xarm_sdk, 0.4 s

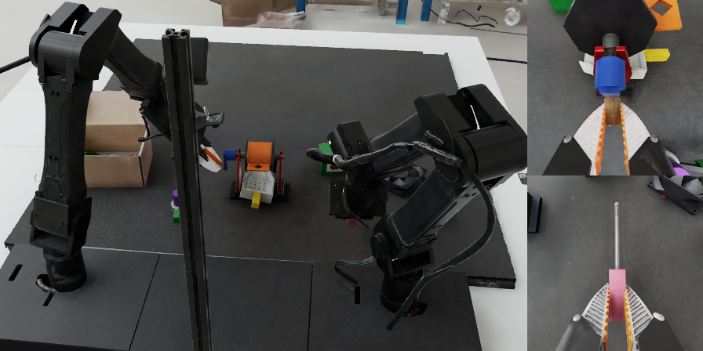R 214 -212 47, 51 2 -86, 3 -100 -1, 16. L 328 72 71, 2 -67 -74, -100 -1 -1, 15. Camera -727 -118 813, 81 7 -59, 8 -100 0
right.set_servo_cartesian([213.8, -211.8, 47.1, -179.7, -30.9, 1.6])
right.set_gripper_position(147)
left.set_servo_cartesian([327.5, 71.7, 70.7, -178.9, -41.9, -90.1])
left.set_gripper_position(142)

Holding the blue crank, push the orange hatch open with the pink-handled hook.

right.set_servo_cartesian([186.0, -118.9, 69.8, -180.9, -32.1, -2.7])
right.set_gripper_position(0)
left.set_servo_cartesian([327.7, 71.7, 70.9, -178.9, -41.9, -90.1])
left.set_gripper_position(0)
